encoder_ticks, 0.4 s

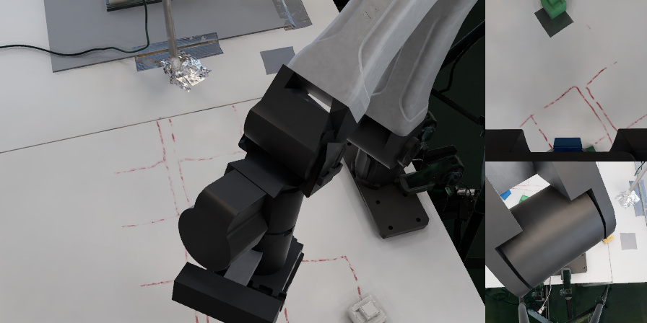R joints 31 78 51 -42 -6 -18, 219 136 75, 25 28 -93, 76 -65 1, 29. Camera 310 375 721, -16 -52 -84, -96 29 0
2396,2938,2628,1569,1974,1847,29

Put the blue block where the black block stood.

2409,2998,2536,1700,1985,1875,22
